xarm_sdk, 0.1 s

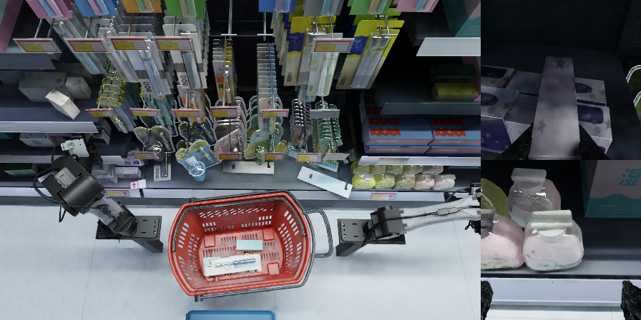R 175 -790 284, 82 1 -58, 1 -100 -1, 91. L 279 554 515, 96 14 -24, 15 -99 1, 25. Camera -254 -5 1607, 39 3 -92, 2 -100 -2
right.set_servo_cartesian([175.3, -790.2, 284.5, -178.9, -54.6, -0.3])
right.set_gripper_position(821)
left.set_servo_cartesian([279.2, 553.7, 514.9, 178.5, -76.2, 9.8])
left.set_gripper_position(225)

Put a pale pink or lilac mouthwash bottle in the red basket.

right.set_gripper_position(827)
left.set_servo_cartesian([272.3, 552.2, 516.3, 177.2, -75.0, 10.3])
left.set_gripper_position(177)
